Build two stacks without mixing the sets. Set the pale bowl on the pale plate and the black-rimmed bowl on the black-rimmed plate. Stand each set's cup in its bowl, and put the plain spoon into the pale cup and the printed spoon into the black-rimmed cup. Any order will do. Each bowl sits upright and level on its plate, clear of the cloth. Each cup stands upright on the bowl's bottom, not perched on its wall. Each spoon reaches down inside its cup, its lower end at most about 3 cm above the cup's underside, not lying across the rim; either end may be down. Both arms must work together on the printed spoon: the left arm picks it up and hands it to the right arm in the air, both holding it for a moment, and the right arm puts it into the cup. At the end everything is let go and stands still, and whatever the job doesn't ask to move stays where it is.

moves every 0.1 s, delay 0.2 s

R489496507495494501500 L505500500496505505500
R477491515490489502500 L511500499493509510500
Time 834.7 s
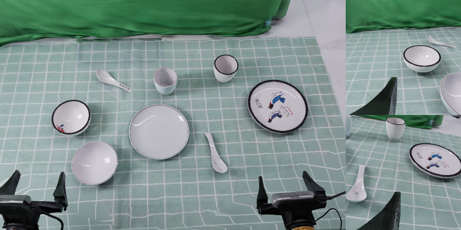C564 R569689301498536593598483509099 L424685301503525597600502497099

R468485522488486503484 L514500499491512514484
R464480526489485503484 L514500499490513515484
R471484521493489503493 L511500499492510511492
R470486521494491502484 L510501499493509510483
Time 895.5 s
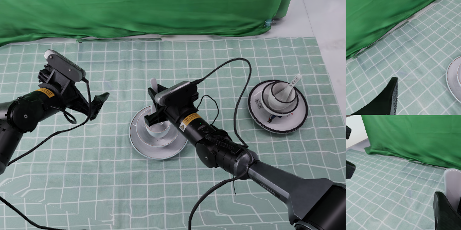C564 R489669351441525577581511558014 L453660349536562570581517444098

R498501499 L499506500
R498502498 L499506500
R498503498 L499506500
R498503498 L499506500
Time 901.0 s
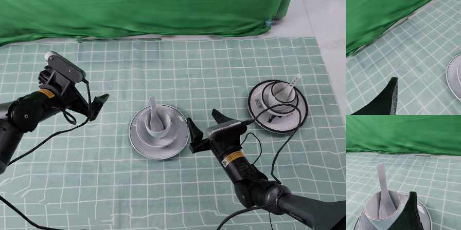C564 R523683338459523588591514539075 L452662348535563569581517443098

R546498492498511499517
R546498491498512499516
R544498490498511499508
R544498489498511498500
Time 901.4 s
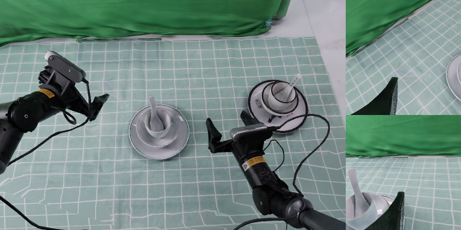C564 R539680337471523593595515526098 L452662348535563569581516443098

R544498488497512499500
R540499488497511499500
R529501491497508499500
R524502492498507499500
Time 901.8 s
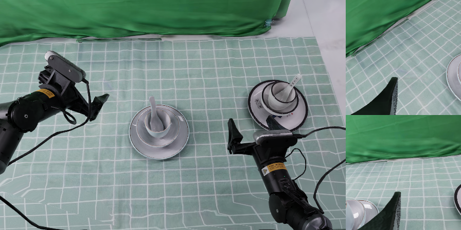C564 R553678334484524596598515513098 L452662348535563569581516443098

R521502493498507499500
R521501493498507499500
R519502494498506499500
R517503494498505500500
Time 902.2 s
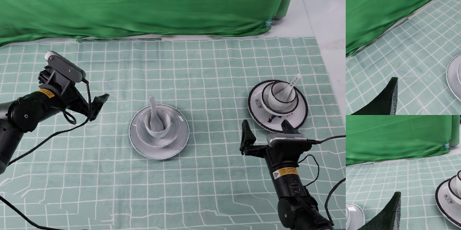C564 R560677332491524597599513506098 L452662348535563569581516443098

R513503495498504500500
R510502495498503500500
R510502495498503500500
R511503495497504500500
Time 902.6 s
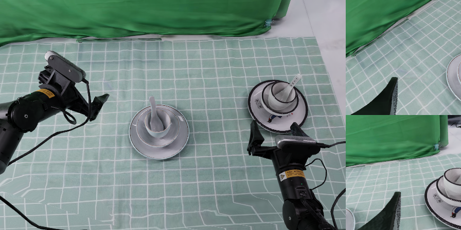C564 R565677331496524597599513501098 L452662348535563569581516443098

R510503496497504500500
R507503497498503500500
R505503498
R504502498
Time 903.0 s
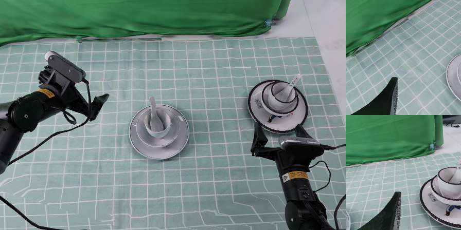C564 R567677330498525597599513499098 L452662348535563569581516443098

R504502498
R503502499
R503502499
R503501499
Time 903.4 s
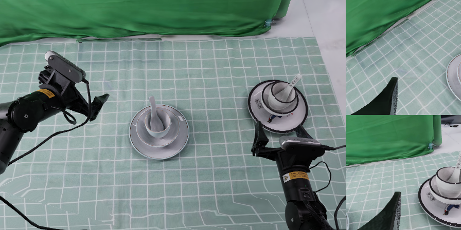C564 R567677330498525597599513498098 L452662348535563569581516443098

R503501499
R503502499
R503502499
R503501499
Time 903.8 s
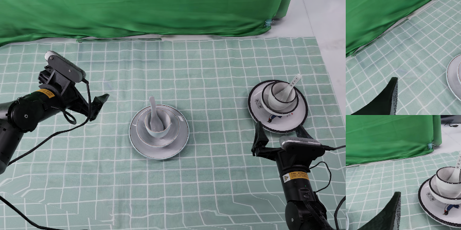C564 R567677330498525597599513498098 L452662348535563569581516443098

R503502499
R503502499
R503502499
R503501499
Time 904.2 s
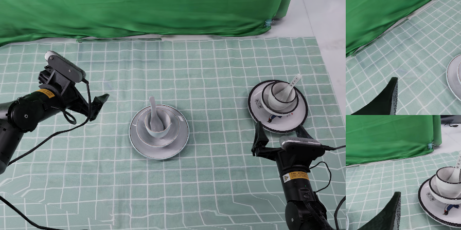C564 R567677330499525597599513498098 L452662348535563569581516443098

R503502499
R503502499
R503501499
R503502499
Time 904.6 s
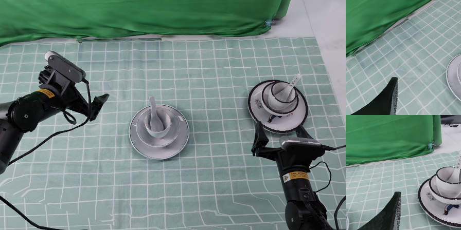C564 R567677330499525597599513498098 L452662348535563569581516443098

R503502499
R503502499
R503502499
R503502499
done
